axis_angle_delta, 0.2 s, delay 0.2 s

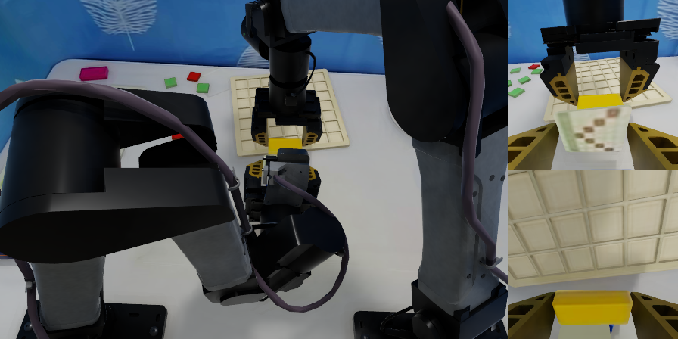R 315 -38 40, -10 0 -99, 0 -100 0, 59. L 238 -29 61, 99 -1 -14, -2 -100 -5, 56. Camera -81 -12 539, 55 4 -83, 4 -100 -3

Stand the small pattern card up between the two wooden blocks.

right position: -1.3 0.3 -1.5; rotation: -0.13 0.92 -0.37 1.9; gripper: 5.5
left position: 0.0 0.0 0.0; gripper: 5.3
